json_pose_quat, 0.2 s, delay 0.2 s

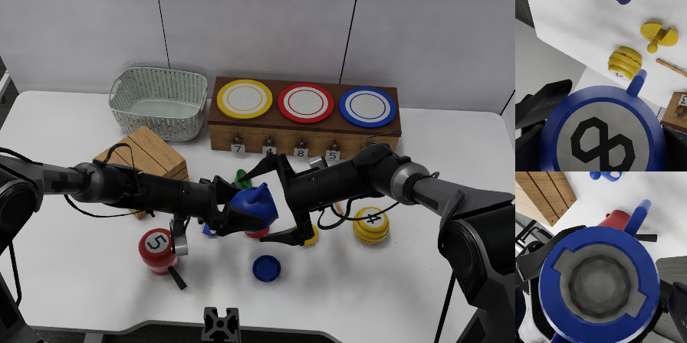R 268 -17 172, -1 82 -57, -71 -40 -57, 99. L 269 -1 159, 13 -91 -40, 85 31 -43, 76. Camera -205 -59 891, 61 5 -79, 9 -100 0
{"right": {"position": [0.268, -0.017, 0.172], "rotation": [0.427, -0.818, 0.340, 0.181], "gripper": 0.099}, "left": {"position": [0.269, -0.001, 0.159], "rotation": [0.315, 0.378, 0.747, -0.447], "gripper": 0.076}}

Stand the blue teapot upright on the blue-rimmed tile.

{"right": {"position": [0.272, -0.013, 0.162], "rotation": [0.424, -0.820, 0.342, 0.176], "gripper": 0.100}, "left": {"rotation": [0.316, 0.379, 0.746, -0.447], "gripper": 0.034}}
